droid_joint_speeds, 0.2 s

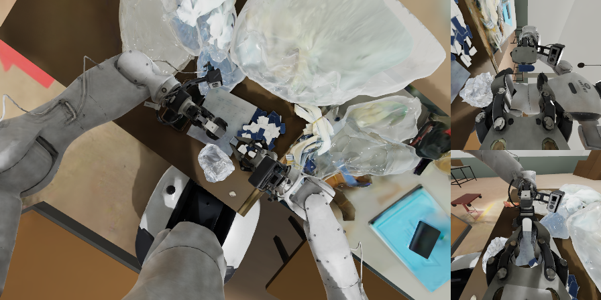R joints -66 -55 39 -91 -66 -35 -10, 353 47 186, 21 98 -7, 98 -21 1, 17. L joints 40 -56 -18 -52 -66 -35 -84, 360 89 189, -21 -98 0, 0 0 100, 46. Camera 369 78 728, -8 -3 -100, 42 -91 0

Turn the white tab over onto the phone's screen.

[0.01, 0.01, -0.01, 0.00, 0.01, 0.01, 0.00, 0.89, 0.01, 0.00, 0.04, -0.11, 0.06, 0.01, 0.15, 0.61]
